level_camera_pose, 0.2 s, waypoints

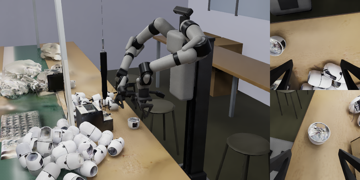R -33 752 1781, 36 58 -73, -85 -12 -52, 89. L 47 692 1558, 2 100 0, 22 -1 -98, 89. Camera 857, 0 34 94, 100 0 0
R492688695536558427415488448089 L512673640502600500522499402089

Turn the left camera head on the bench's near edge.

R490687697536564433419486443090 L511674642502600501516501401089
